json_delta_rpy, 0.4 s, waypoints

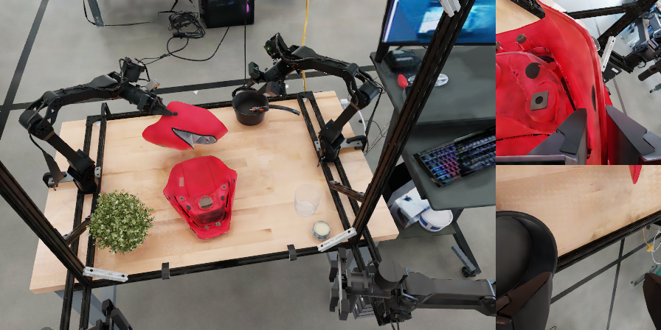R 209 -192 221, 20 67 -71, -3 73 68, 48. L 85 119 261, -47 -83 -30, -71 15 69, 7. Camera -888 5 1172, 61 -10 -79, -16 -99 0

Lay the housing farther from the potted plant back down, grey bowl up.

{"right": {"position": {"x": -1.8, "y": 5.8, "z": -0.7}, "rotation": {"roll": 1.0, "pitch": -2.0, "yaw": -1.4}, "grip": 0.62}, "left": {"position": {"x": 1.5, "y": 1.7, "z": 9.7}, "rotation": {"roll": -0.9, "pitch": 4.0, "yaw": -1.2}, "grip": 0.00}}
